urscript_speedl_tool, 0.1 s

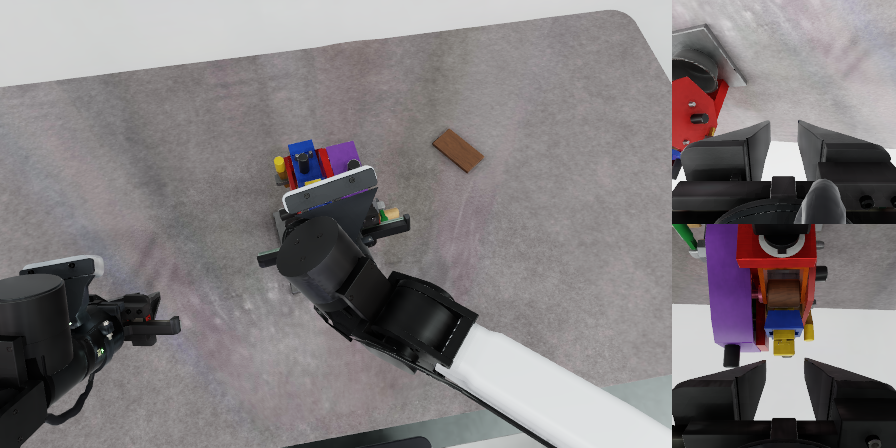R -18 489 229, -23 54 81, -96 -1 -26, 32. L -238 540 125, 13 80 59, -99 14 3, 22. Camera 748, 0 92 39, 100 0 0

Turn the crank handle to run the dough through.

speedl(in_tool([0.008, -0.078, 0.010, -0.01, 0.20, 0.24]), a=5) # right
rq_move(164) # right
speedl(in_tool([0.000, 0.000, 0.000, 0.00, 0.00, 0.00]), a=5) # left
rq_move(191) # left
